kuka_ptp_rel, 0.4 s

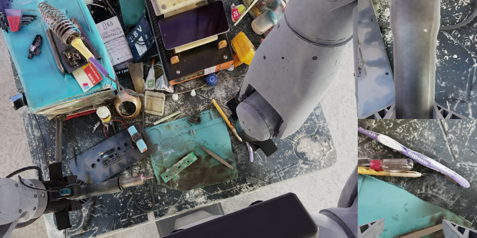R joints 27 -85 -83 -132 -107 -13 11, 199 -172 116, 0 0 -100, -95 -30 0, 39. L joints 116 -17 -72 -114 0 6 -48, 193 225 75, -2 -45 -89, -100 9 -2, 24. Camera 104 21 908, 22 -7 -97, -32 -95 0

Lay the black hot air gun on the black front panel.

R: GRIP(39.6)
L: PTP_REL {A1 -9.25, A2 -7.87, A3 10.10, A4 2.79, A5 13.50, A6 0.14, A7 -7.40}
L: GRIP(0.0)
